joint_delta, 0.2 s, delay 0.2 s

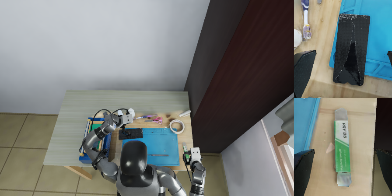R joints 44 -39 -59 -42 57 52 31, 146 -302 46, 73 12 -68, 13 -99 -3, 68. L joints -95 64 -51 -12 -33 71 -69, 289 76 125, 13 -48 -87, -98 -19 -4, 81. Camera -157 -50 1129, 55 1 -84, 1 -100 0

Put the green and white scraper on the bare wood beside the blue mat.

R524509425486529500536502 L500500500500500500500501
